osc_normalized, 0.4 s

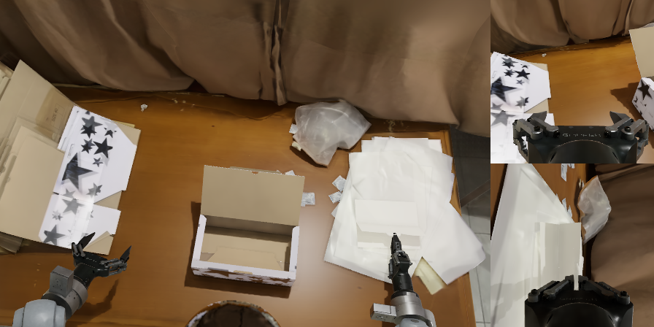R 388 -406 71, 96 0 -28, 28 0 96, 7. L 305 345 159, 79 -21 -57, -27 -96 -2, 102. Camera 8 -13 1321, 42 3 -91, 7 -100 0

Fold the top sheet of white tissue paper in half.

[0.002, -0.001, 0.000, 0.000, -0.008, 0.001, 0.51, 0.000, 0.000, 0.000, 0.000, 0.000, 0.000, -1.00]
